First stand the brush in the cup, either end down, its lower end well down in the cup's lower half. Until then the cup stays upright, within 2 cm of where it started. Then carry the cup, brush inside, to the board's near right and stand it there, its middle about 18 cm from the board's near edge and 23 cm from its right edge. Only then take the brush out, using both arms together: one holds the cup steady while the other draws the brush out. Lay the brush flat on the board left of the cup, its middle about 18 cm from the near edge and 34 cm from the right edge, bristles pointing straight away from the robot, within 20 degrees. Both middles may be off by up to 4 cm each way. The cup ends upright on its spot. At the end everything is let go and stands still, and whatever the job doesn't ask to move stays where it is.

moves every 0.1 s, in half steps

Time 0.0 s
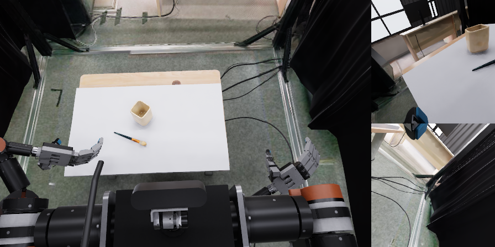C567 R606791337496563578400503492141e616784251 L366789349494535593600500506144e337773278

L514500497498502502495
L528502496496504506495
L559504491491504510495e498494504
L585506487485504511494e501492512
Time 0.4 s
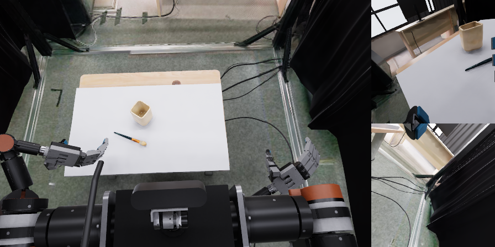C567 R606791337496563578400503492141e616784251 L375790347493541591600506505132e339773280

L609514482472502506488
L627516481462496502490
L625518483454490495491
L615522486447484489494e570502546
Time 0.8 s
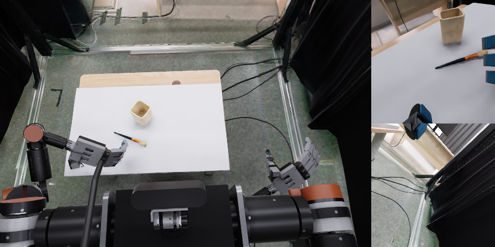C567 R606791337496563578400503492141e616784251 L400795343488569572599507509113e352774289

L601526488443480489494e564498538
L587528487442478491500
L581528489445476489500
L577532490445474489500
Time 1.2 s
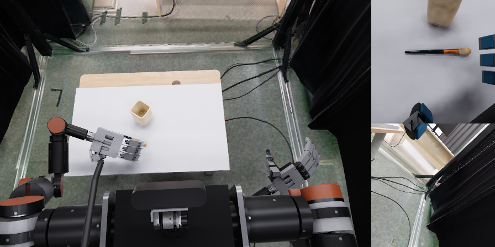C567 R606791337496563578400503492141e616784251 L418801340485593532597507525109e365774294

L565530492450476491500
L554526493458478494500
L536520494472484496500
L522512495484492497500
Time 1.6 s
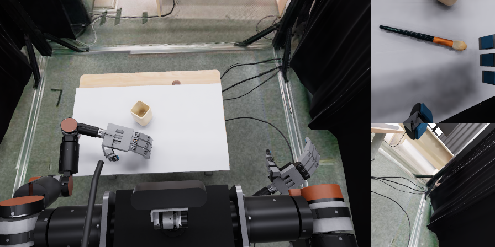C567 R606791337496563578400503492141e616784251 L428806339486599504593511536109e373775295

L510506499492496500500
hold
hold
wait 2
L498506498
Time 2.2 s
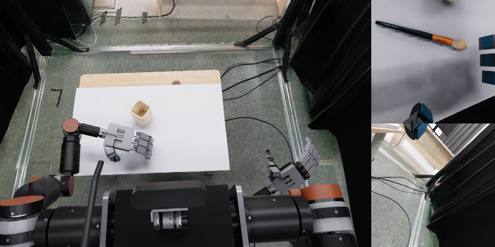C567 R606791337496563578400503492141e616784251 L429807339486599502592512536109e374775295

L498510498
L498520498
L498528498
L484522499
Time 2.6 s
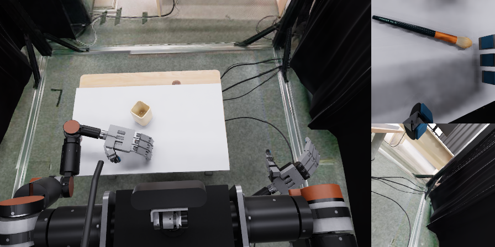C567 R606791337496563578400503492141e616784251 L428811338486599502592512536109e373775295

L470514502
L459506508
L453502509
L447500509
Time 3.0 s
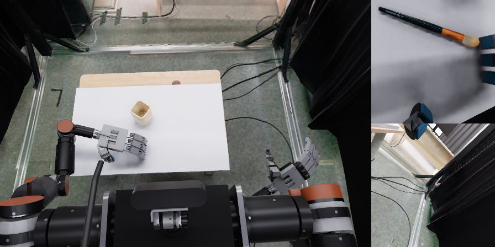C567 R606791337496563578400503492141e616784251 L419813340486599502592512536109e368774296

L445500509
L443500511
L443498511
L470482506
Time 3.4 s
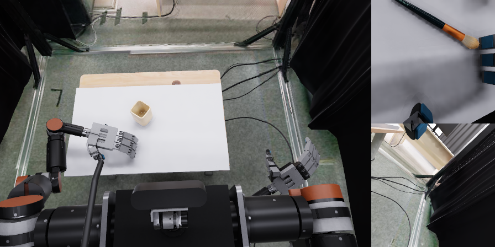C567 R606791337496563578400503492141e616784251 L408812341486599502592512536109e363771298

L496466502
L505476512506496500500
L505490524508492500500
L505498546510480501473
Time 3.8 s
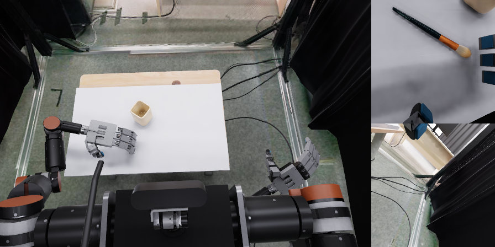C567 R606791337496563578400503492141e616784251 L409808346486599505590511542092e363772298

L508500569512468499473
L512514579506456494470
L513526583503446488466
L512530569497452488494
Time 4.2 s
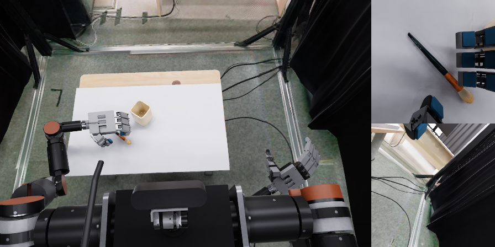C567 R606791337496563578400503492141e616784251 L411811363489599505571504571038e367775295

L513530553491460487491
L510522535493474490500
L505514520496484494500
L501506510498492498500
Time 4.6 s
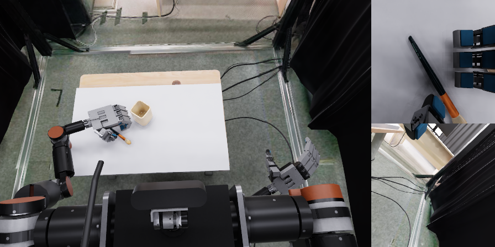C567 R606791337496563578400503492141e616784251 L412815370494600499557504582028e371777293

hold
hold
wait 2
L502506502500506498500
L504512502500514498500
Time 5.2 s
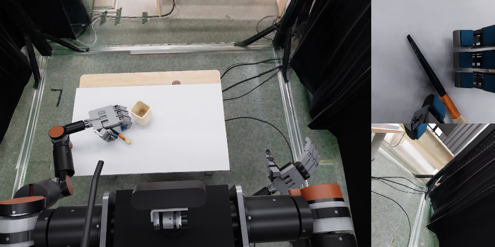C567 R606791337496563578400503492141e616784251 L413816370495600499560503580028e371776295

L502512502498508500493
L500512502498500500493
L500512500500500500488
L500510500500500500492
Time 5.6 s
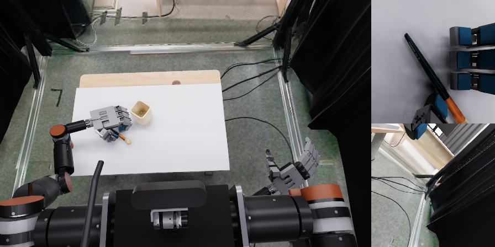C567 R606791337496563578400503492141e616784251 L413819370495600499561504579012e371774297

L500506500
L500506500
L500504500
L500504500
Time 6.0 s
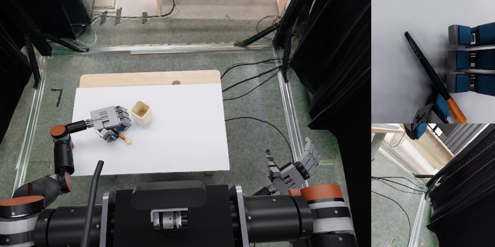C567 R606791337496563578400503492141e616784251 L413820371496600499561504579009e371774298

hold
hold
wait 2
L498498500500500500509
L498496500500500500509
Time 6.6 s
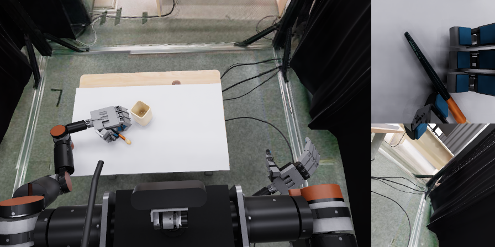C567 R606791337496563578400503492141e616784251 L413819371496600499561504579014e371774298

hold
L500500500500500502496
hold
hold
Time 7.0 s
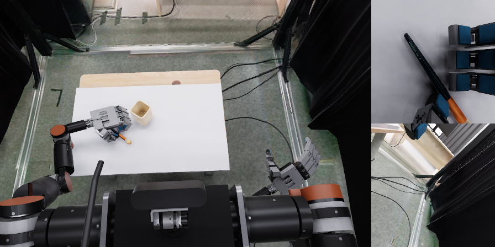C567 R606791337496563578400503492141e616784251 L413819371495600499561504579011e371774297

hold
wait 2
L500502500
L500504500
hold
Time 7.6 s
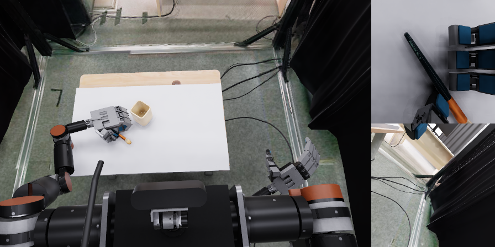C567 R606791337496563578400503492141e616784251 L413820371495600498561504579011e371774297

L500502500
hold
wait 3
L500502500500500500488
L500502500500500500488
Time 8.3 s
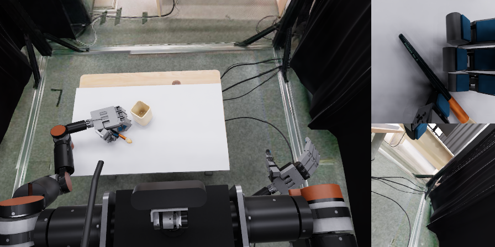C567 R606791337496563578400503492141e616784251 L413820371495600498561504579000e371774297

hold
L500500500
hold
L498498500
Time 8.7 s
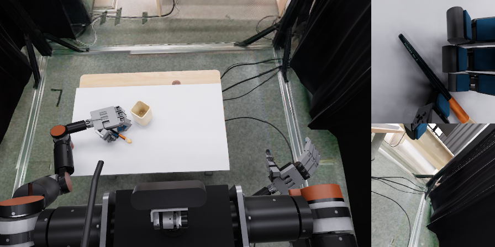C567 R606791337496563578400503492141e616784251 L413820370495600498561504579000e371774297

hold
L500492500
L500486500
L500476500
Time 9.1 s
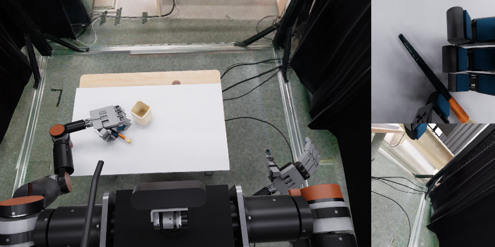C567 R606791337496563578400503492141e616784251 L413817370495600498561505579000e370774297

L500466500
L500472502
L498482502
L498492500
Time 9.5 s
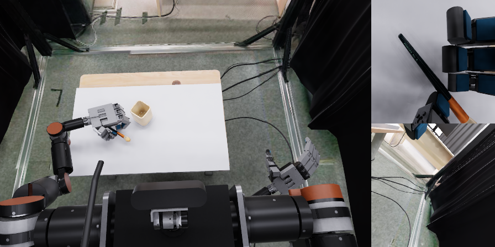C567 R606791337496563578400503492141e616784251 L413812370495600498561504579000e370774297

hold
hold
hold
L500494500504502502500
L500490502506506506500
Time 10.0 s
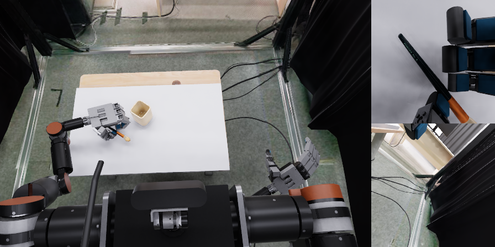C567 R606791337496563578400503492141e616784251 L412811370493600500562504578000e370774297

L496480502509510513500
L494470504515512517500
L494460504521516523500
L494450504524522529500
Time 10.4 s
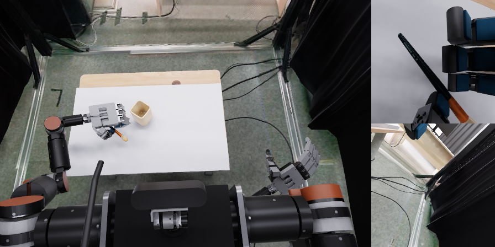C567 R606791337496563578400503492141e616784251 L411804371479597514570505571000e368772298

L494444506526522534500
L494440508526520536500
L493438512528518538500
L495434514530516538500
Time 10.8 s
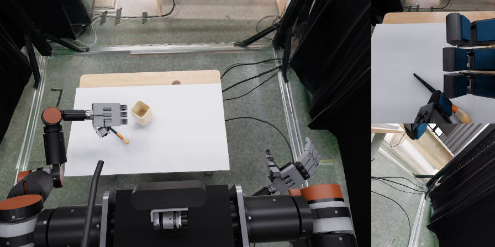C567 R606791337496563578400503492141e616784251 L410791372458583537578512562000e365767303

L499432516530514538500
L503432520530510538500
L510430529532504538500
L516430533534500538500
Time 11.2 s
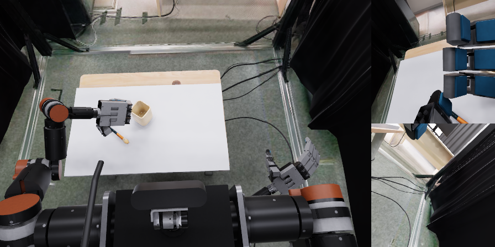C567 R606791337496563578400503492141e616784251 L411777377439557555576520562000e366761310

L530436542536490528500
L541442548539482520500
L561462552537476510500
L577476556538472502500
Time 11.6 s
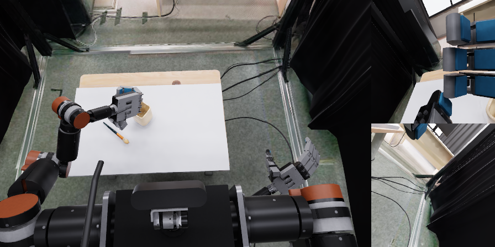C567 R606791337496563578400503492141e616784251 L421767389424532557562509578000e377758312

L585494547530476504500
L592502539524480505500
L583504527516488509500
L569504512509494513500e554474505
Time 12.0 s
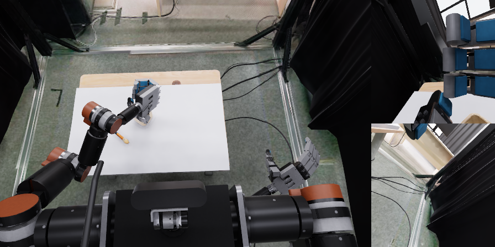C567 R606791337496563578400503492141e616784251 L438767396415519550551500586000e394758310

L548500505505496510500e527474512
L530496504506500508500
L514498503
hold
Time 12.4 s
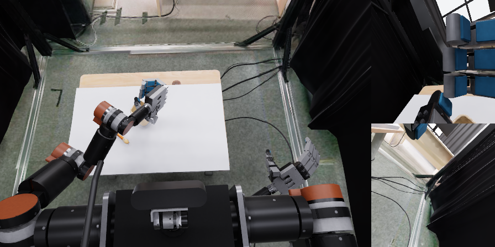C567 R606791337496563578400503492141e616784251 L444767397414514550550499587000e398755311

hold
hold
L488506495494500500500
L476512491490502497500
L449520483482504499514
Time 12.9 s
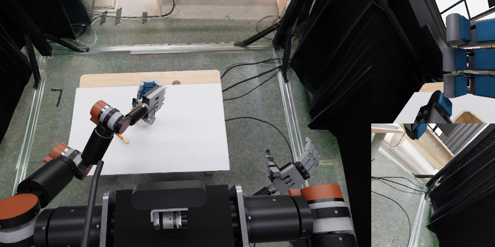C567 R606791337496563578400503492141e616784251 L440769395415518550551504586001e394755312

L423528476474506501507
L401526472462508506507e424482526
L386528467451510511500e430464534
L389524472446510505510
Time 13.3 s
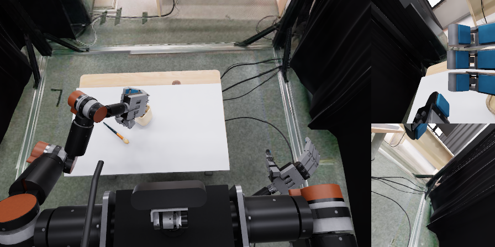C567 R606791337496563578400503492141e616784251 L419776388418530548556534575011e381752316

L401528472440506497508
L419534471445504477509
L436542470452500461507
L455552473459494454509
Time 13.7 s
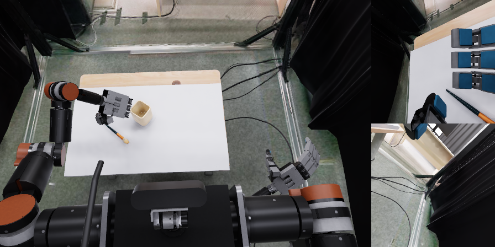C567 R606791337496563578400503492141e616784251 L403784382429562533567547557022e372747320

L475554475465490448506
L491562473473486444506
L501568476477482443500
L515576475481478443500
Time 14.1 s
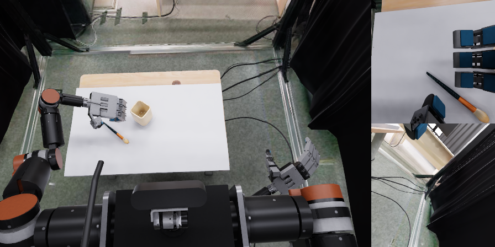C567 R606791337496563578400503492141e616784251 L402798377460591512578526557028e367754316

L527580476485474445500
L533576478489474453500
L535568480490474461500
L527548485493480476500
